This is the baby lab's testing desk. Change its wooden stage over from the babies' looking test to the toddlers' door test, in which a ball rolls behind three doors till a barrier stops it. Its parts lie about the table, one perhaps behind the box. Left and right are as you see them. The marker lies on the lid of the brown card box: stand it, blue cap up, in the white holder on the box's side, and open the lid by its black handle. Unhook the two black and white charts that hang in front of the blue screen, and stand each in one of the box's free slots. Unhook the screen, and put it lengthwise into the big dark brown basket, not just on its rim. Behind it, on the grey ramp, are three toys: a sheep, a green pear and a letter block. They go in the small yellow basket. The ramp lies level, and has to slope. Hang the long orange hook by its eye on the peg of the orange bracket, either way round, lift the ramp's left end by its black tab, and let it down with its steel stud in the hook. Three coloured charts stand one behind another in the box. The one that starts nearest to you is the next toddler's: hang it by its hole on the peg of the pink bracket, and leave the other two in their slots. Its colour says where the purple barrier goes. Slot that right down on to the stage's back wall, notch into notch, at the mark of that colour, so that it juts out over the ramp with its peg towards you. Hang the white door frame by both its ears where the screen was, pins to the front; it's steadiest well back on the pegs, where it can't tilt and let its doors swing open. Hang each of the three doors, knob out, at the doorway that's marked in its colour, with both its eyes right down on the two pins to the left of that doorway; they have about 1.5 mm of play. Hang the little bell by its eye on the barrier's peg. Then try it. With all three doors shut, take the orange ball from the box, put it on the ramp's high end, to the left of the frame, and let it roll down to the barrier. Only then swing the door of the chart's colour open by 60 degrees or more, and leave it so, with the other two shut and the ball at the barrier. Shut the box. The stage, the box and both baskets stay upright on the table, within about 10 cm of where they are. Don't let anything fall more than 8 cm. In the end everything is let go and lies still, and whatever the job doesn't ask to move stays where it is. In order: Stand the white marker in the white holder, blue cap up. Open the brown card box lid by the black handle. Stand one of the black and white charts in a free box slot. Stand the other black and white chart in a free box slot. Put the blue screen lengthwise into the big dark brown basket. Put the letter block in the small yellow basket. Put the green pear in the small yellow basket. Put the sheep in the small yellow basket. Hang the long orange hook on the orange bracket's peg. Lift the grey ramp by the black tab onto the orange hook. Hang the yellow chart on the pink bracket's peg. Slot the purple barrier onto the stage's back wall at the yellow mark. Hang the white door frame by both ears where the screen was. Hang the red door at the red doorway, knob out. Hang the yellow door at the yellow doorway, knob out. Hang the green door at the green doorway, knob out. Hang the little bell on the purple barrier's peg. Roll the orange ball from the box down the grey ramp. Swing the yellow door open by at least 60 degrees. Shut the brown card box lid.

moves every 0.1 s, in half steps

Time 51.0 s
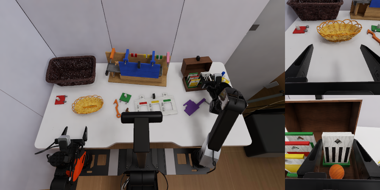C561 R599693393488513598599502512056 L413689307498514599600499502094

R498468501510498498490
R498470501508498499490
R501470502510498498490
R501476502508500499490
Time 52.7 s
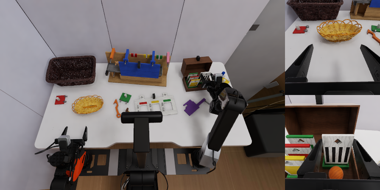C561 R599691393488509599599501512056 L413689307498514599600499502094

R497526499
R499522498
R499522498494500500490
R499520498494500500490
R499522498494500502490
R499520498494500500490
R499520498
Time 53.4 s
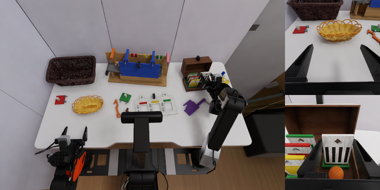C561 R599692393488509599599500512056 L413689307498514599600499502094

R499520498
R499518498
R499518498
R499518498
R499518498
R499518498
R499516498
R499516498
R499516498
R499518498
R499514498
R500514500
R500514500
R500514500
R500514500
R500514500
R500514500
R500514500
R500514500
R500514500
R500500500498500501490
R498486501
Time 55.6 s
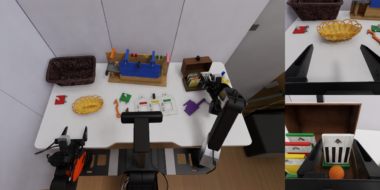C561 R599693393488511599599501512056 L413689307498514599600499502094

R498478501500498500490
R496460502507498497490
R498458501509498496490
R498462501509498496490
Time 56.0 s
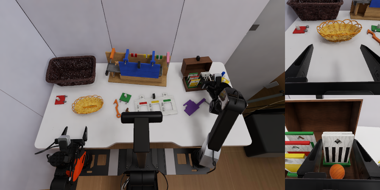C561 R598693393488513598599501512056 L413689307498514599600499502094

R498468501510498498490
R498468501510498498490
R498470501507498497490
R501472502507500497490
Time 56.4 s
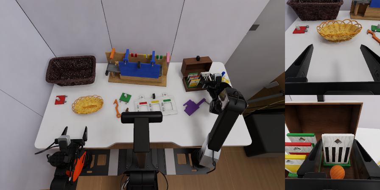C561 R598692393487513598599501513056 L413689307498514599600499502094

R501476502508500499490
R500488500
R500494500
hold
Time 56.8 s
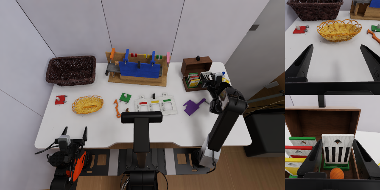C561 R598690393487510599599500513056 L413689307498514599600499502094

hold
R504504500494502502490
R508508499490502502490
R506512498494502500490
R503514497
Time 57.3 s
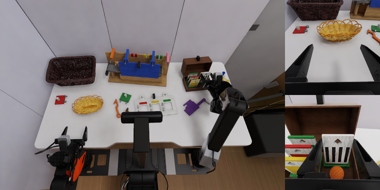C561 R599691393488513598599502512056 L413689307498514599600499502094

R501522497
R500530496
R501524497
R501516497
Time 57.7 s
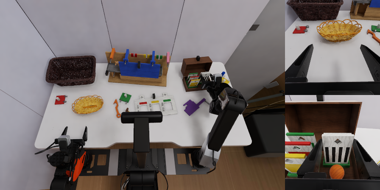C561 R599693392488512599599501512056 L413689307498514599600499502094

R501512497
R501510497
R501510497
R501510497
R501510497
R501510497
R501510497
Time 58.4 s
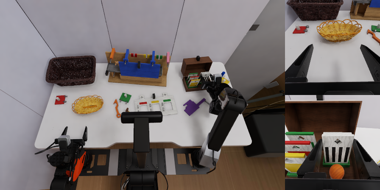C561 R599693392488512599599500512056 L413689307498514599600499502094

R499508498
R499506498
R500504500
hold
hold
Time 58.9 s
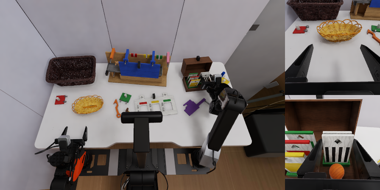C561 R599694392488512599599501512056 L413689307498514599600499502094

hold
hold
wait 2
R500500500498498501514 L503492507497502499460
R500500500498498501507 L506484515497506499460
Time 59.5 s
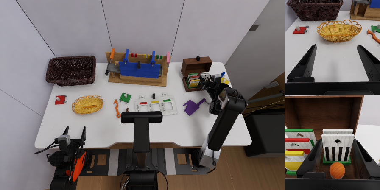C561 R599696392488515598599502512060 L413688308499514599600499501071

R500494500502500499505 L517472534493512499460
R501484502506500500500 L527462547490518498478
R500476500 L543456571486520497491
R500470496 L559454588488524497500
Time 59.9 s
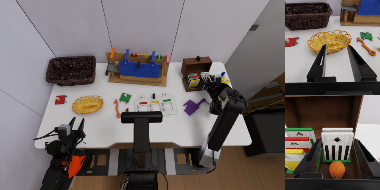C561 R599695392488515598599502512063 L419678318510514598599497490040

R498458486 L571460596488516498500
R496450480 L601470594492524501500
R486446473 L606478592495516504500
R479448466 L603486589496506506500
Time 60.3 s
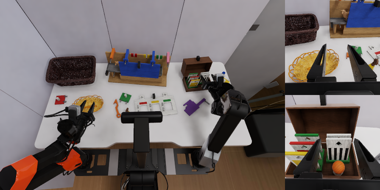C561 R598688388488515598599502512063 L435668335520513597598495480040

R481458471 L615492582498504505500
R485466480 L618496578502500506500
R492480491 L621504575502498506500
R494490496 L623510574505494507500
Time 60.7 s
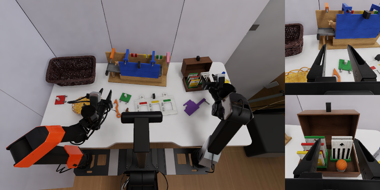C561 R596683384488514598599501512063 L456663349518508598598496482040

R496496500 L624512573509492505500
R498498501 L624518573510492504500
R498498501 L620522569510492504500
L616524564513492505500
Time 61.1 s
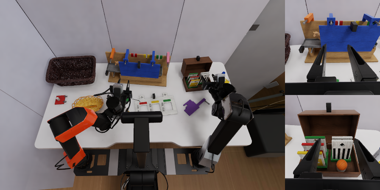C561 R596683384488514598599502512063 L478662363512499599599498488040

L597524550513496505500
L582528539510498504500
L551522539
L531514543
